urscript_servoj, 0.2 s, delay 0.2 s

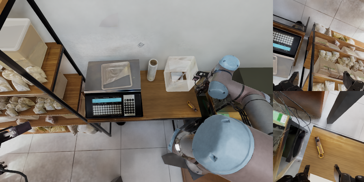R joints 39 -97 133 -125 -90 -48, 329 -503 208, -1 0 -100, 4 100 0, 50. L joints 72 -125 111 -103 -81 -15, 381 365 536, 48 1 -88, 1 100 2, 87. Camera 144 19 1018, 40 -17 -90, -39 -92 0
servoj([0.6811, -1.6985, 2.3252, -2.1821, -1.5746, -0.8406]) # right
rq_move(110) # right
servoj([1.2499, -2.1881, 1.9451, -1.7985, -1.4050, -0.2602]) # left
rq_move(0) # left

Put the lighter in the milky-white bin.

servoj([0.6063, -1.4420, 2.5474, -2.6661, -1.5758, -1.2046]) # right
rq_move(109) # right
